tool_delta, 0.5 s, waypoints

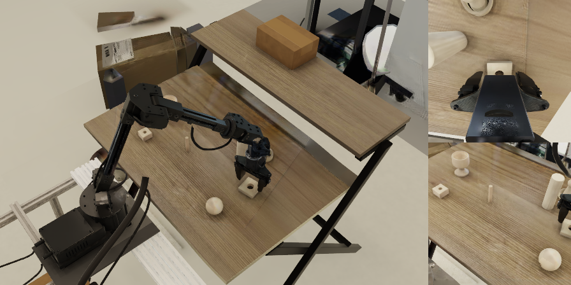R 90 957 750, 1 100 0, 80 0 -60, 50. Camera 993, 0 74 67, 100 0 0

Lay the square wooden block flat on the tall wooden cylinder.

R502497507502500501501
